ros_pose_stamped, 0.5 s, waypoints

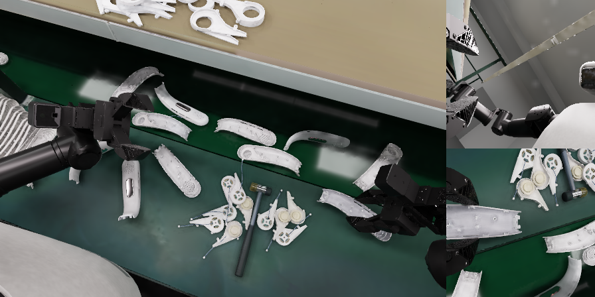R 380 -482 70, 10 35 -93, 97 -25 1, 49. L 302 -16 363, -17 -83 53, -84 -16 -52, 63. Camera 146 -204 759, 38 13 -91, 33 -95 0
right_pose: {position: {x: 0.3796, y: -0.4819, z: 0.0701}, orientation: {x: -0.776, y: -0.603, z: -0.147, w: 0.109}}
right_gripper: {position: 0.0485}
left_pose: {position: {x: 0.3019, y: -0.0164, z: 0.3626}, orientation: {x: 0.167, y: -0.455, z: 0.742, w: 0.464}}
left_gripper: {position: 0.0631}

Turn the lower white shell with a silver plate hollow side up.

right_pose: {position: {x: 0.3784, y: -0.4908, z: 0.0661}, orientation: {x: -0.781, y: -0.600, z: -0.139, w: 0.102}}
right_gripper: {position: 0.0362}
left_pose: {position: {x: 0.3014, y: -0.0165, z: 0.3629}, orientation: {x: 0.168, y: -0.455, z: 0.741, w: 0.464}}
